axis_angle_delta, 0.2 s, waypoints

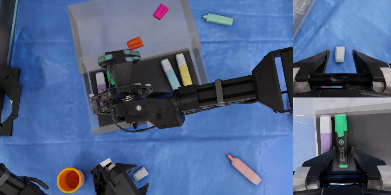R 24 104 29, 38 26 -89, 24 -96 -18, 31. L -190 44 39, 42 -58 -70, -82 -58 -1, 47. Camera -166 1 782, 23 3 -97, 1 -100 -3

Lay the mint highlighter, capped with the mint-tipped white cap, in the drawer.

right position: 0.0 0.0 0.3; rotation: 0.99 0.02 0.16 0.5; gripper: 3.1
left position: 0.0 0.0 0.0; rotation: 0.00 0.35 -0.94 0.1; gripper: 4.9
